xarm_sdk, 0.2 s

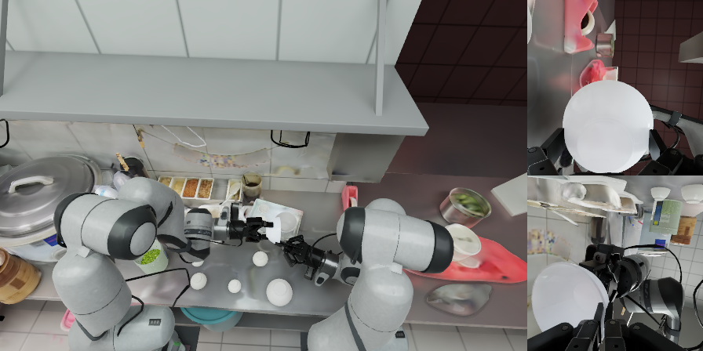R 336 -109 206, 32 94 9, -94 33 -11, 5. L 382 -83 216, 5 -100 -7, 3 -7 100, 88. Camera -130 -54 1144, 65 1 -76, 4 -100 2
right.set_servo_cartesian([335.9, -108.6, 206.3, -49.1, 82.0, 22.1])
right.set_gripper_position(47)
left.set_servo_cartesian([381.8, -83.3, 216.0, 93.9, 1.8, 3.1])
left.set_gripper_position(850)

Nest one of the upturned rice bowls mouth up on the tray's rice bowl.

right.set_servo_cartesian([331.1, -123.6, 204.4, -51.9, 81.8, 19.5])
right.set_gripper_position(3)
left.set_servo_cartesian([380.3, -55.0, 218.8, 93.9, 1.8, 3.0])
left.set_gripper_position(838)
